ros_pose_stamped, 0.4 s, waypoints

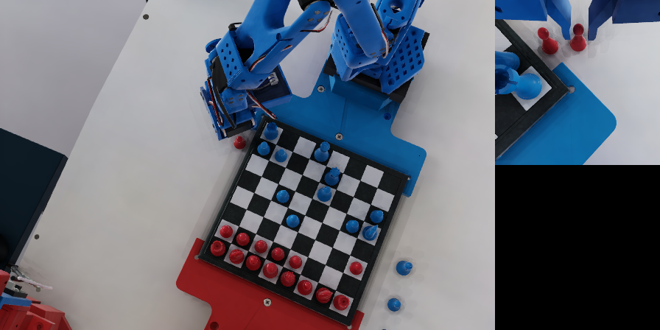R 125 -124 25, 1 2 -100, -73 -68 -2, 10. Camera 335 -12 725, -24 -10 -97, -40 92 0
pose: {position: {x: 0.1250, y: -0.1237, z: 0.0247}, orientation: {x: -0.917, y: 0.398, z: -0.001, w: 0.012}}
gripper: {position: 0.0103}

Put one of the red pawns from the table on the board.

pose: {position: {x: 0.1259, y: -0.1245, z: 0.0239}, orientation: {x: -0.917, y: 0.398, z: -0.010, w: 0.008}}
gripper: {position: 0.0000}
